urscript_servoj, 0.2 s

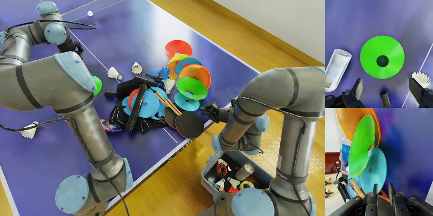R joints -82 -130 -139 50 132 61, 483 -195 43, 49 72 -49, -27 -40 -87, 24. L joints -61 -115 -79 -78 90 -35, 636 507 184, -1 -1 -100, 90 -43 -1, 88. Camera -102 -10 922, 55 4 -83, 7 -100 0
servoj([-1.4332, -2.2743, -2.4347, 0.8736, 2.3075, 1.0712]) # right
rq_move(185) # right
servoj([-1.0645, -2.0074, -1.3706, -1.3699, 1.5709, -0.6166]) # left
rq_move(0) # left

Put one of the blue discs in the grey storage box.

servoj([-1.3937, -2.3198, -2.4212, 0.9264, 2.2774, 1.1041]) # right
rq_move(184) # right
